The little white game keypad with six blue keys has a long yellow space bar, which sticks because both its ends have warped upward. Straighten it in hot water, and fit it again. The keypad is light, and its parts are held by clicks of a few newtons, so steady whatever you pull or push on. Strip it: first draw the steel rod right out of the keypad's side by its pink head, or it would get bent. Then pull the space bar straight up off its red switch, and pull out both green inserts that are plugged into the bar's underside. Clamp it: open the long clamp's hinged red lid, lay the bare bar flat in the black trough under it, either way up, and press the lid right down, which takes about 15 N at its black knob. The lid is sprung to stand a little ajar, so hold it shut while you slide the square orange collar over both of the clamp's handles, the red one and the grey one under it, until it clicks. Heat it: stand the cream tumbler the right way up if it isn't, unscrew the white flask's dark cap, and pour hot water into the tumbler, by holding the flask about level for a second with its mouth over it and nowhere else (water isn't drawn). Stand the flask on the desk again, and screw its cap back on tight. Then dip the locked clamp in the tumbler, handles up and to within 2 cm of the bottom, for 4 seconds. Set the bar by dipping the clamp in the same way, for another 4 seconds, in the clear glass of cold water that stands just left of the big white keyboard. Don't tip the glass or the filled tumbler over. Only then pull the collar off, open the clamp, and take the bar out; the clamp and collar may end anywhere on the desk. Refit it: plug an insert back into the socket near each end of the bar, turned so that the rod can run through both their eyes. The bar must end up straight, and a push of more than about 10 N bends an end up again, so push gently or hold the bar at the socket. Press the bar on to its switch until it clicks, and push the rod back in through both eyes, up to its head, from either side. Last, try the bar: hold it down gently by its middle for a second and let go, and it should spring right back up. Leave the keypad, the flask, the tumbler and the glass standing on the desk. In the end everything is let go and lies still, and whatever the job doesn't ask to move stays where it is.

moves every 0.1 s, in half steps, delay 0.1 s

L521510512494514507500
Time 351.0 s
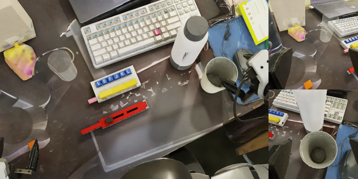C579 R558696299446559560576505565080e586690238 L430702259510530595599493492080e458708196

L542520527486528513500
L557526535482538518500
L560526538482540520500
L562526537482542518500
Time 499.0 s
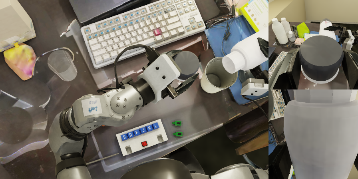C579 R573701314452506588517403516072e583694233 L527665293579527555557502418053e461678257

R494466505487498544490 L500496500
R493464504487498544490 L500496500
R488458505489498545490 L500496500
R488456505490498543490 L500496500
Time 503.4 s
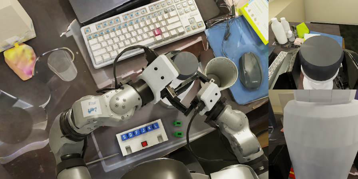C579 R522702294423503564564503576072e576700221 L527667293579526555557501418053e461679257

R495502496 L502520501
R497502497 L500520500
R497502497 L500522500
R497502497 L500522500
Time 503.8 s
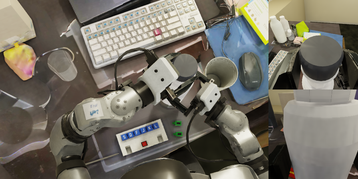C579 R522702294423503564564503577072e576700221 L527670293580526555556501417053e461682256

R497502497 L499522502
R497502497 L498520501
R497502497 L498514501
L498510499
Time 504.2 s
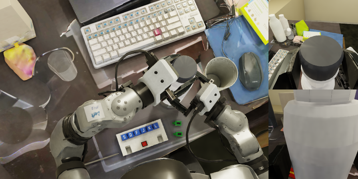C579 R522702294423503564564502577072e576700221 L527672293580526555556501417053e461684255

L500506500
L500506500
L499506502
L498506499
L498506501
L498506499
L500506500
L500506500
L500506500
L500506500
L500506500
L498504501
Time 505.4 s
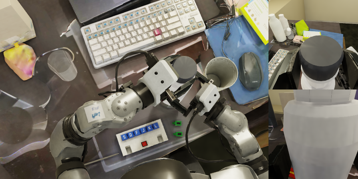C579 R522702294423503564564501577072e576700221 L528673293580526555556502417053e460685255

L498504499
L498504501
L498504499
L498504501
L498504501
hold
L498504501
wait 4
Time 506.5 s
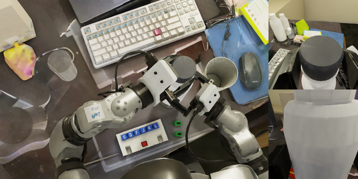C579 R522702294423503564564501577072e576700221 L527673293579526555557502418053e460685254

hold
L502506499
L504512499
L504510499
L502510499
L502510499
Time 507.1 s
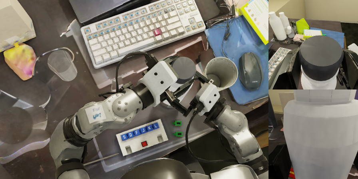C579 R522702294423503564564501577072e576700221 L527675293579527555557502418053e460686254

L502512499
L500512500
L500514500
L501514498
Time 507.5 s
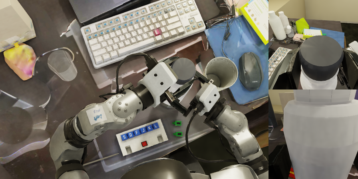C579 R522702294423503564564501577072e576700221 L527677293579527555557501418053e460688253

L502514499
L502514499
L502514499
L502512499
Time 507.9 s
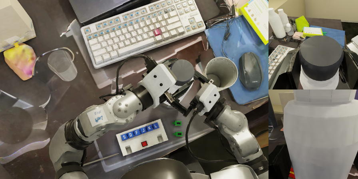C579 R522702294423503564564501577072e576700221 L527680293579527555557501418053e459689251

L502512499
L502512499
L502512499
L502512499
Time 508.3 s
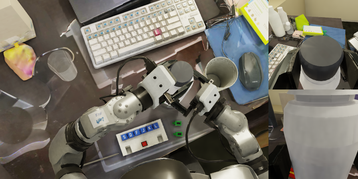C579 R522702294423503564564501577072e576700221 L527683293579527555557501418053e459691250

L502510499
L502504499
L502504499
L502504499
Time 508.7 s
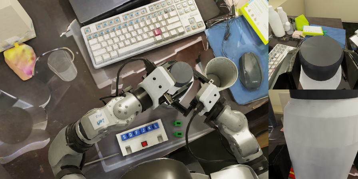C579 R522702294423503564564501577072e576700221 L527684293579526555557502418053e458692249

L502504499
L501504498
L501504498
L501504498
L502504499
L502504499
L501504498
L501504498
L501504498
L502504499
L502504499
L501504498
L501504498
L502504499
L502504499
L501504498
L501504498
L502504499
L502504499
L501504498
L501504498
L502504499
R498500499500492500490 L503502497498506499490
R498500499500484500490 L503500497498514499490
R499500498500476500490 L504500495498522499490
